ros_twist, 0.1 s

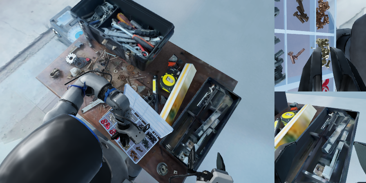R 228 -277 142, 89 36 -27, 36 -93 -4, 82. L 81 -36 31, -50 -42 -76, -86 12 50, 11. Camera 116 -68 680, 26 19 -95, 60 -80 0

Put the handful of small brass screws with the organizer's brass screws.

right_twist: {linear: {x: 0.000, y: 0.000, z: 0.000}, angular: {x: 0.00, y: 0.00, z: 0.00}}
right_gripper: {position: 0.082}
left_twist: {linear: {x: 0.021, y: 0.025, z: 0.054}, angular: {x: -0.10, y: -0.02, z: 0.23}}
left_gripper: {position: 0.010}
